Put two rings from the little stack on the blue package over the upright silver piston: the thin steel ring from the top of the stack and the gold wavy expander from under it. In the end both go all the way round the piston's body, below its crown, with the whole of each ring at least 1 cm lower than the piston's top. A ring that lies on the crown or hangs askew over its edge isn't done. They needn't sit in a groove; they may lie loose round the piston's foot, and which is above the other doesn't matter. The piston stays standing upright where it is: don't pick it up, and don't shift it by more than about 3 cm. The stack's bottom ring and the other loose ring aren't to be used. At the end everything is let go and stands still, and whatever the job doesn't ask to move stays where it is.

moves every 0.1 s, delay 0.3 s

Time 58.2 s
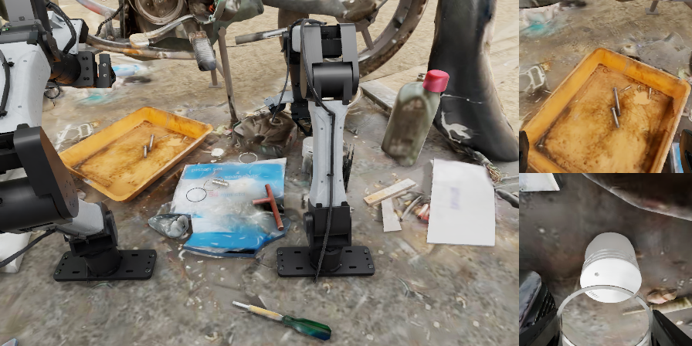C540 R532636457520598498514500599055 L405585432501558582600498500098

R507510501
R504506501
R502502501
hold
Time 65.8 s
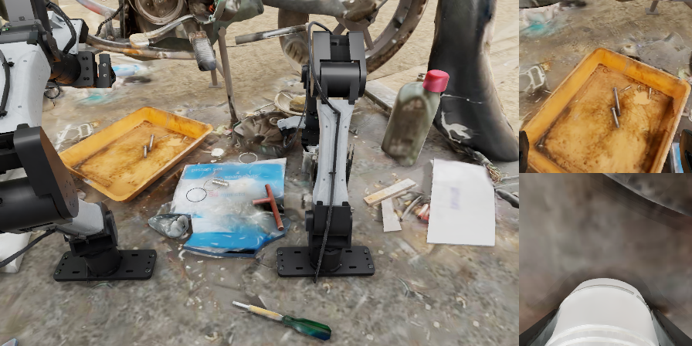C540 R537658457502600498514502599055 L405585432501558582600498500098

hold
hold
hold
R501500500500500500518
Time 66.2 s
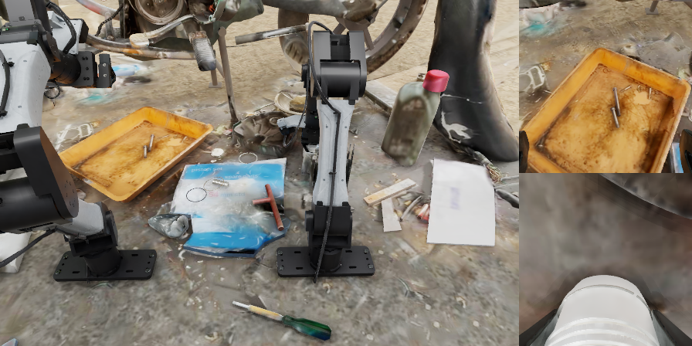C540 R536657457502600499514501599055 L405585432501558582600498500098

R501500500500500500518
R501500500500500500511
hold
hold
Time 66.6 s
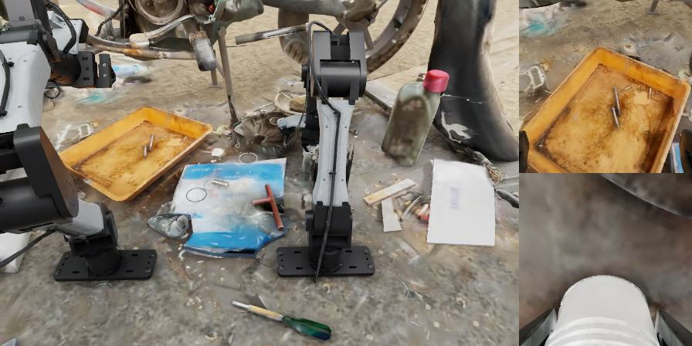C540 R536657458502600500514500599071 L405585432501558582600498500098

hold
R500497500
R500493501
R501486502
R501479503
R501471504
R501464505
R497456502
